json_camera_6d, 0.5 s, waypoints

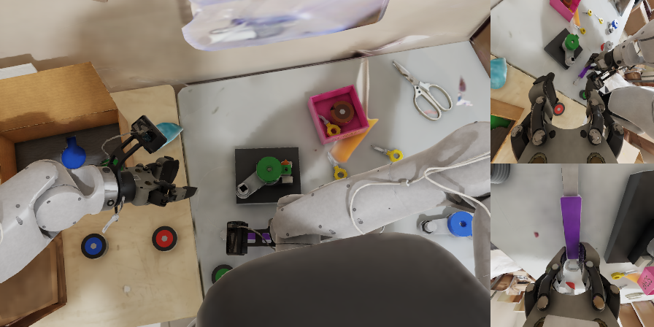R 77 160 1057, -7 21 98, 1 -98 21, 22. L -119 35 905, 75 -6 66, 58 53 -61, 51. Camera 1088, 0 -23 -97
{"right": {"position": [0.077, 0.160, 1.057], "rotation": [-0.998, -0.025, -0.062, 0.011, -0.977, 0.212], "gripper": 0.022}, "left": {"position": [-0.119, 0.035, 0.905], "rotation": [0.318, -0.844, -0.431, 0.582, 0.533, -0.614], "gripper": 0.051}}

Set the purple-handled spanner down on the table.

{"right": {"position": [0.078, 0.162, 1.069], "rotation": [-0.998, -0.024, -0.056, 0.012, -0.978, 0.209], "gripper": 0.056}, "left": {"position": [-0.124, 0.037, 0.907], "rotation": [0.323, -0.854, -0.407, 0.606, 0.517, -0.604], "gripper": 0.052}}
